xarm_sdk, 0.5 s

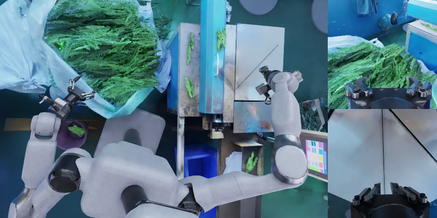R 676 -526 833, 44 -21 -87, 45 89 1, 22. L 297 329 768, 77 -20 -60, -27 -96 -3, 88. Camera 278 97 1717, 1 -18 -98, 33 -93 18
right.set_servo_cartesian([675.6, -525.7, 833.1, 179.1, 29.5, 152.6])
right.set_gripper_position(210)
left.set_servo_cartesian([296.5, 329.3, 767.5, -177.6, -53.2, -17.7])
left.set_gripper_position(850)

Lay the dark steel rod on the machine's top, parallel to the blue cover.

right.set_servo_cartesian([690.7, -536.1, 829.2, 180.0, 29.9, 153.8])
right.set_gripper_position(209)
